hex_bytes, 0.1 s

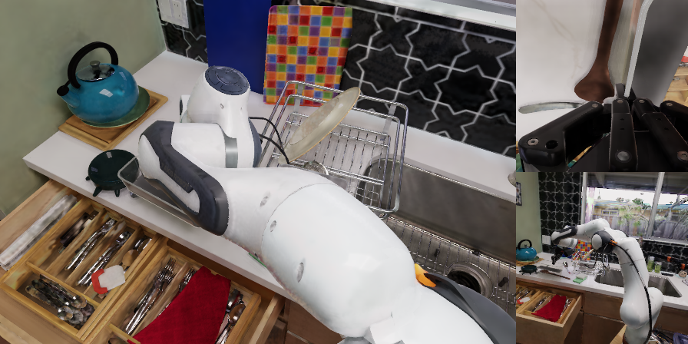R -173 640 554, -36 91 21, -51 -1 -86, 4. Camera 1002, 0 74 67, 100 1 0

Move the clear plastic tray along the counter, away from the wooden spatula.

800800800800800800FF4
